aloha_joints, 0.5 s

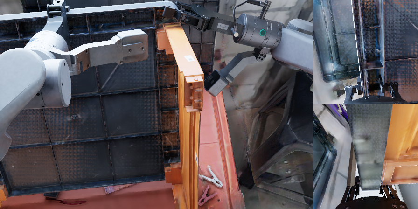R joints 74 40 -103 -62 -55 7 -62, 572 -61 378, 33 90 28, -83 13 54, 34. L joints -83 45 79 -103 8 43 -42, 598 129 376, 81 -18 -56, -55 10 -83, 34. Camera 131 88 914, 44 -12 -89, -26 -96 0
[-1.449, 0.791, 1.383, -1.805, 0.134, 0.759, -0.727, 0.49, 1.292, 0.695, -1.803, -1.085, -0.963, 0.129, -1.077, 0.48]

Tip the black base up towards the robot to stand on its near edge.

[-1.356, 0.949, 1.314, -2.050, 0.192, 0.889, -0.496, 0.00, 1.337, 0.665, -1.724, -1.075, -1.125, 0.218, -1.115, 0.00]
